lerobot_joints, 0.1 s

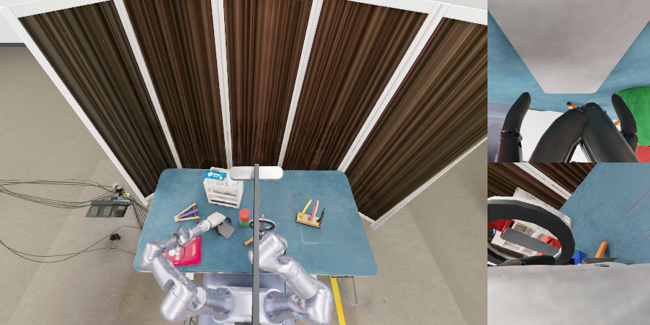R joints 151 -79 -43 -125 169 0 355, 316 -119 171, 88 34 -32, -5 -61 -79, 29, tips -14 97 113, -32 117 142, -31 74 86, -43 74 67, -58 71 57. L joints -39 -90 -19 -62 122 28 324, 401 151 30, -39 -59 -71, 83 -55 0, 88, tips 27 76 137, 43 150 145, 34 77 77, 47 83 63, 62 81 51. Camera -63 18 1289, 62 2 -79, 3 -100 0
{"right_j1.pos": 150.6, "right_j2.pos": -78.5, "right_j3.pos": -42.6, "right_j4.pos": -125.0, "right_j5.pos": 169.3, "right_j6.pos": -0.4, "right_j7.pos": 355.5, "right_grip.pos": 30, "right_thumb_x.pos": -13.6, "right_thumb_y.pos": 96.7, "right_thumb_z.pos": 113.4, "right_index_x.pos": -31.7, "right_index_y.pos": 116.9, "right_index_z.pos": 141.5, "right_middle_x.pos": -31.1, "right_middle_y.pos": 74.1, "right_middle_z.pos": 86.0, "right_ring_x.pos": -42.6, "right_ring_y.pos": 74.4, "right_ring_z.pos": 67.1, "right_little_x.pos": -58.5, "right_little_y.pos": 71.3, "right_little_z.pos": 57.2, "left_j1.pos": -39.1, "left_j2.pos": -90.5, "left_j3.pos": -19.1, "left_j4.pos": -62.2, "left_j5.pos": 121.9, "left_j6.pos": 28.1, "left_j7.pos": 324.4, "left_grip.pos": 94, "left_thumb_x.pos": 27.1, "left_thumb_y.pos": 76.3, "left_thumb_z.pos": 136.9, "left_index_x.pos": 42.9, "left_index_y.pos": 150.1, "left_index_z.pos": 144.9, "left_middle_x.pos": 33.7, "left_middle_y.pos": 76.9, "left_middle_z.pos": 77.0, "left_ring_x.pos": 46.7, "left_ring_y.pos": 83.4, "left_ring_z.pos": 62.7, "left_little_x.pos": 61.5, "left_little_y.pos": 80.9, "left_little_z.pos": 51.3}

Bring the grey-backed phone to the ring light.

{"right_j1.pos": 150.6, "right_j2.pos": -78.5, "right_j3.pos": -42.6, "right_j4.pos": -125.0, "right_j5.pos": 169.3, "right_j6.pos": -0.4, "right_j7.pos": 355.5, "right_grip.pos": 36, "right_thumb_x.pos": -13.5, "right_thumb_y.pos": 96.9, "right_thumb_z.pos": 112.9, "right_index_x.pos": -31.6, "right_index_y.pos": 116.1, "right_index_z.pos": 141.3, "right_middle_x.pos": -31.1, "right_middle_y.pos": 74.1, "right_middle_z.pos": 86.0, "right_ring_x.pos": -42.6, "right_ring_y.pos": 74.4, "right_ring_z.pos": 67.1, "right_little_x.pos": -58.5, "right_little_y.pos": 71.3, "right_little_z.pos": 57.2, "left_j1.pos": -38.8, "left_j2.pos": -92.6, "left_j3.pos": -19.0, "left_j4.pos": -60.2, "left_j5.pos": 122.1, "left_j6.pos": 28.7, "left_j7.pos": 324.7, "left_grip.pos": 100, "left_thumb_x.pos": 27.1, "left_thumb_y.pos": 76.4, "left_thumb_z.pos": 136.9, "left_index_x.pos": 42.9, "left_index_y.pos": 149.9, "left_index_z.pos": 145.0, "left_middle_x.pos": 33.7, "left_middle_y.pos": 76.9, "left_middle_z.pos": 77.0, "left_ring_x.pos": 46.7, "left_ring_y.pos": 83.4, "left_ring_z.pos": 62.6, "left_little_x.pos": 61.5, "left_little_y.pos": 80.9, "left_little_z.pos": 51.3}
